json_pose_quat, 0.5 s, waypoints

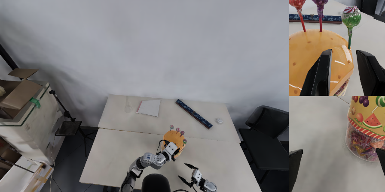R 213 -199 109, 55 80 -24, 83 -55 8, 81. L 303 -138 254, 65 -73 -24, -75 -66 0, 25. Camera -57 64 1064, 69 2 -72, 6 -100 3
{"right": {"position": [0.213, -0.199, 0.109], "rotation": [0.264, -0.680, -0.395, -0.559], "gripper": 0.081}, "left": {"position": [0.303, -0.138, 0.254], "rotation": [0.252, 0.717, -0.323, 0.564], "gripper": 0.025}}

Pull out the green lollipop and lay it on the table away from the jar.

{"left": {"position": [0.304, -0.151, 0.260], "rotation": [0.252, 0.717, -0.325, 0.563], "gripper": 0.024}}
